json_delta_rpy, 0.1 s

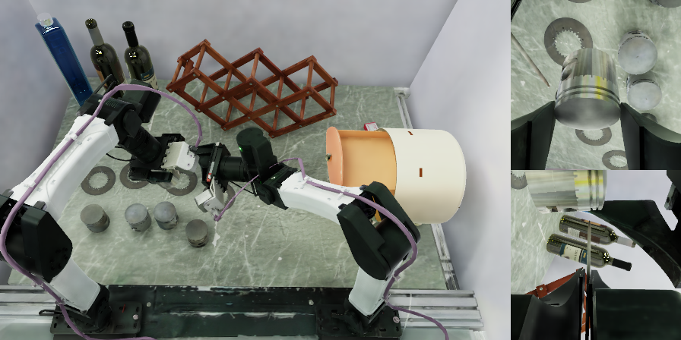R 343 95 204, 21 94 -28, -6 30 95, 2. L 308 176 187, 8 -36 -93, -97 18 -15, 59. Camera -150 -23 944, 52 -3 -85, 0 -100 4

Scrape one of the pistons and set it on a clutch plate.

{"right": {"grip": 0.00}, "left": {"grip": 0.21}}
